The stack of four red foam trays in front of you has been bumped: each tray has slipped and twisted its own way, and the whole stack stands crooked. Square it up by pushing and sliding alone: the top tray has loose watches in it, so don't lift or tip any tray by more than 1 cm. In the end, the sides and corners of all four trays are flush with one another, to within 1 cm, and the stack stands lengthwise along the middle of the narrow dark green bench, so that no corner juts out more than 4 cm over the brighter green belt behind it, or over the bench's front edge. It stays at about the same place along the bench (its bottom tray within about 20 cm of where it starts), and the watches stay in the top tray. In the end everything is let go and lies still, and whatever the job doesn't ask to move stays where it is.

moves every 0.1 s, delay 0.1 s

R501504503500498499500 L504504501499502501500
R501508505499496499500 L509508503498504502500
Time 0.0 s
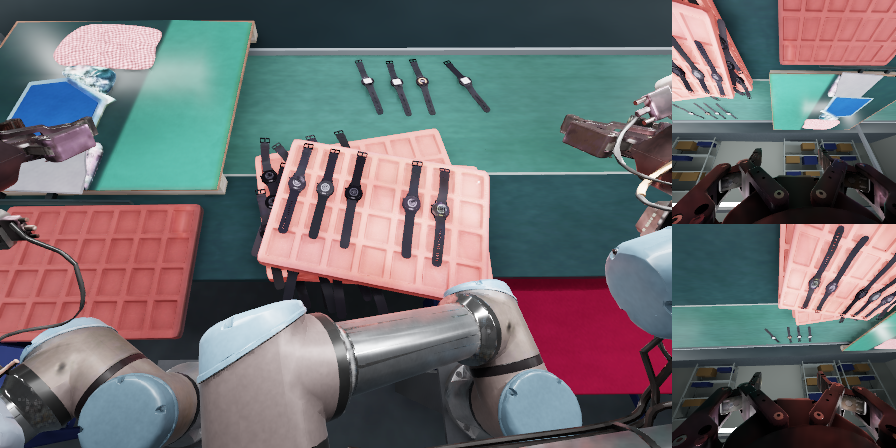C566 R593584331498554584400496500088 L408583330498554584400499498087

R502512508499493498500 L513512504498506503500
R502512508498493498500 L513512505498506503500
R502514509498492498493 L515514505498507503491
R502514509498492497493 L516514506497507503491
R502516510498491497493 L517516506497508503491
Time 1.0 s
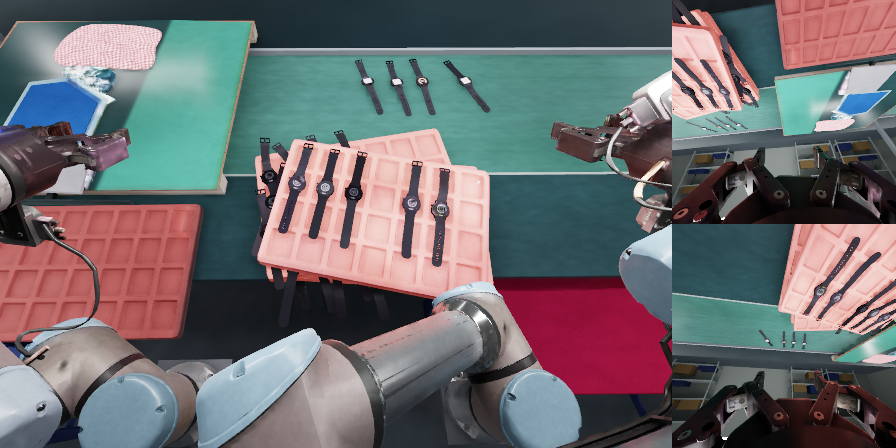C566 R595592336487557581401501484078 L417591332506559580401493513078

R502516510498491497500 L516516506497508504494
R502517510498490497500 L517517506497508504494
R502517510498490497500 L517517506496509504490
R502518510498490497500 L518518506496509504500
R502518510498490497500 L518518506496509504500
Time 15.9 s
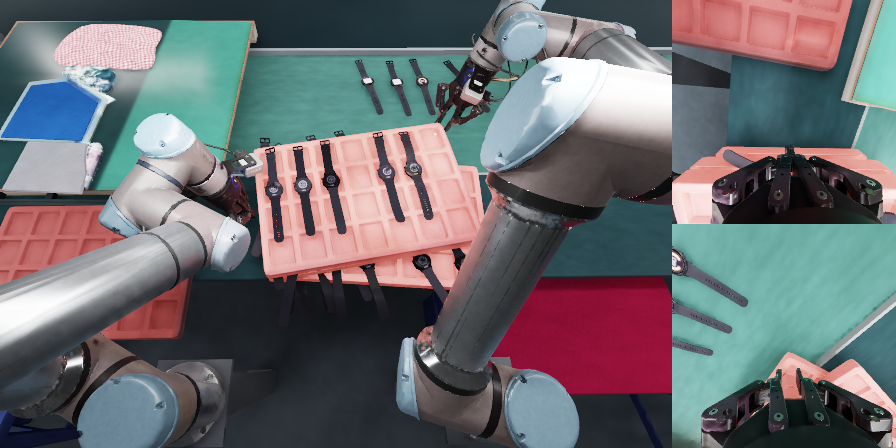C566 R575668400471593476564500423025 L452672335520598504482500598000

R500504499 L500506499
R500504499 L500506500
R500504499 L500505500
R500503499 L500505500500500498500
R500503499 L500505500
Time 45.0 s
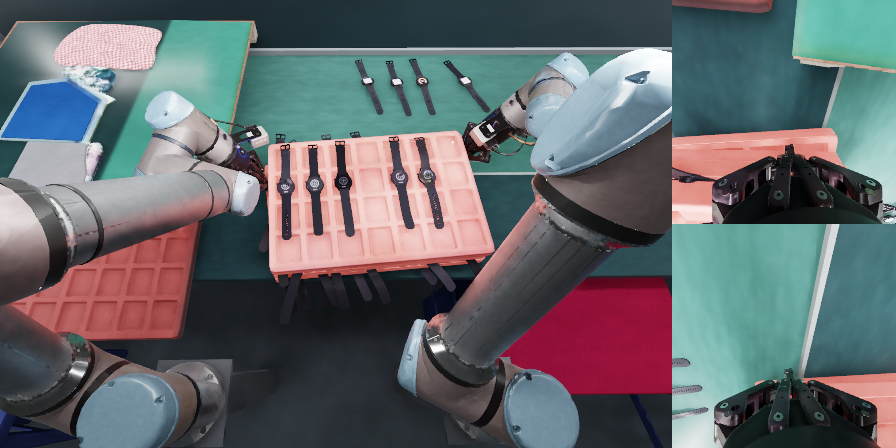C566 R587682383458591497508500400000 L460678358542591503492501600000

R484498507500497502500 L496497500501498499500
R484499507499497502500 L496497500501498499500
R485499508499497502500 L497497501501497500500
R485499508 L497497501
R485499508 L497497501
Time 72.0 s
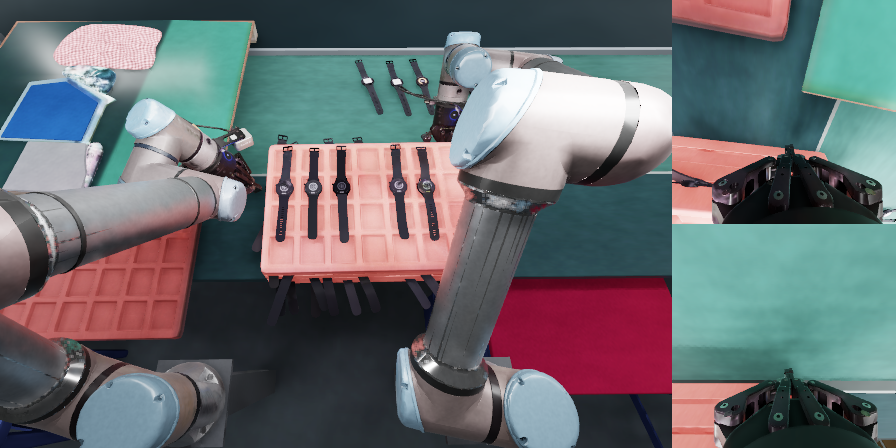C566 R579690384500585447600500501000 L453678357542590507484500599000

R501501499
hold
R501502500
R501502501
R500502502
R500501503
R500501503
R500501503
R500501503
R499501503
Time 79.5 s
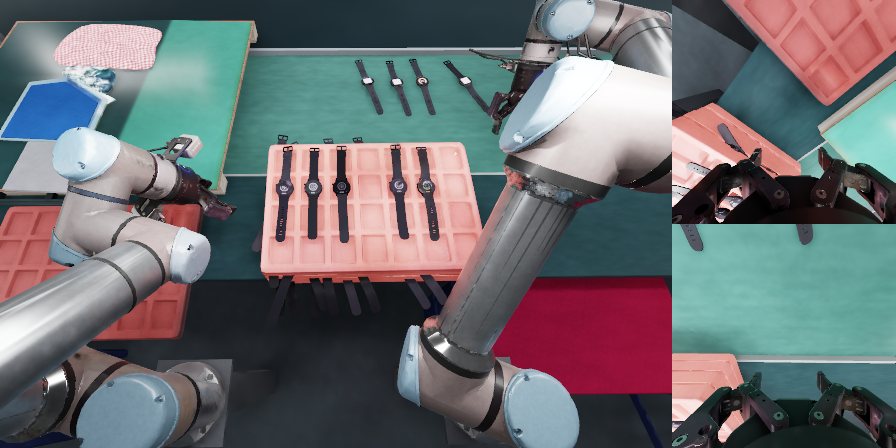C566 R621666389500586450600501501088 L438660341529592528430500572088

R505497500 L498499497500498500500
R505497500 L498499497
R505497500 L498500497
R505497500 L498500497
R505498500 L499500497
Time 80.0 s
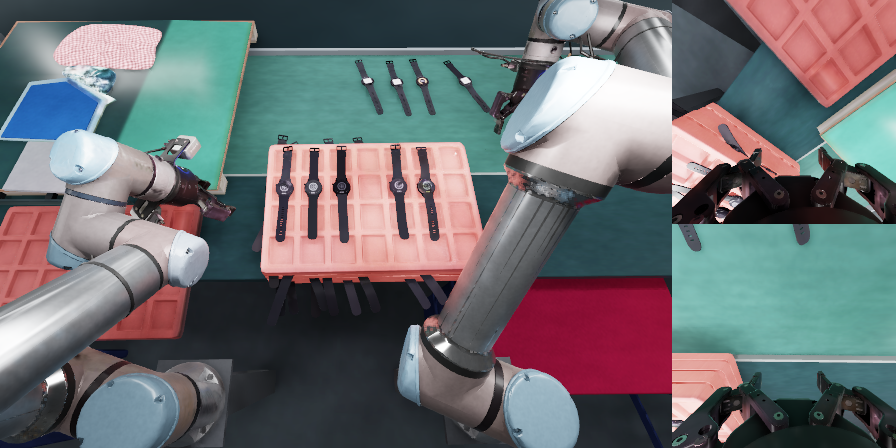C566 R622665389500586450600501501088 L437660340529591529429500571088

R503498500 L499500498
R502499500
hold
hold
hold
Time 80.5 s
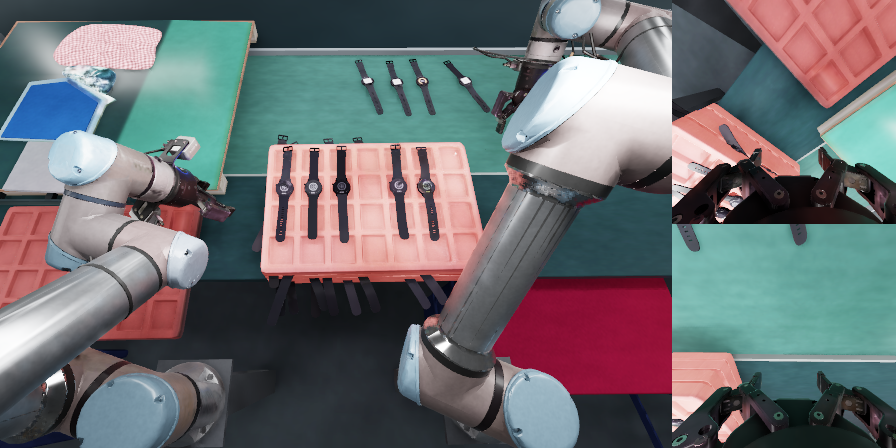C566 R623665389500587450600501501088 L437660340529591529429500571088

hold
hold
hold
hold
hold
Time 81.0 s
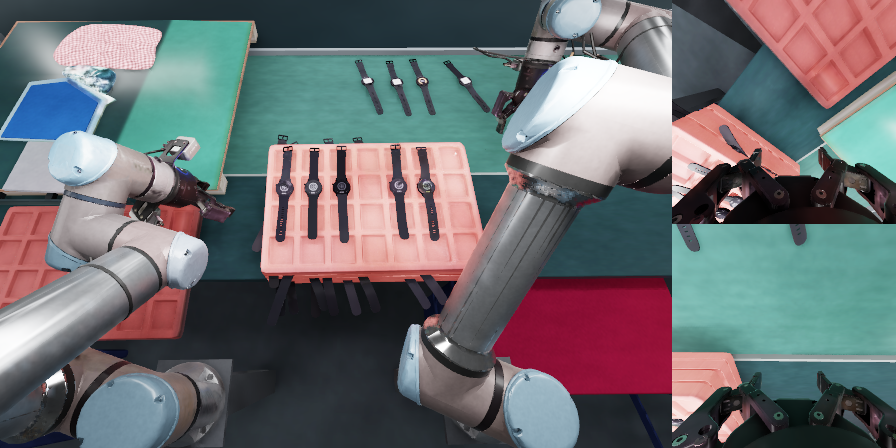C566 R623665389500587450600500501088 L437660339529592528429500571088

hold
hold
hold
hold
hold
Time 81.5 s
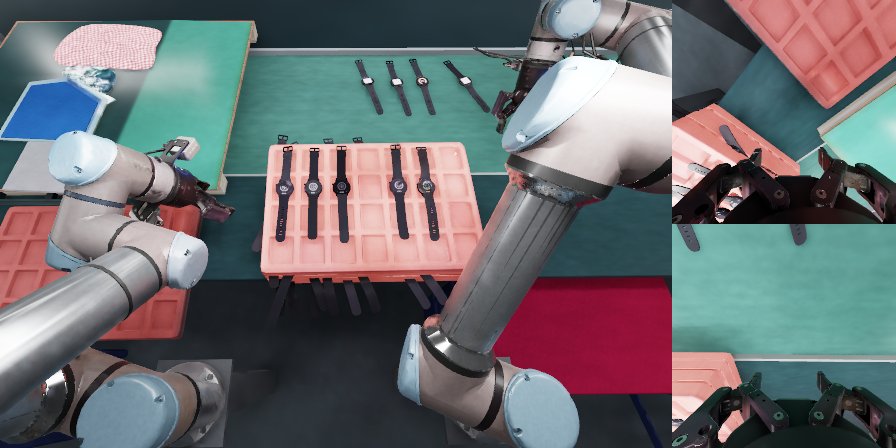C566 R623665389500587450600500501088 L437660339529592528429500571088

done
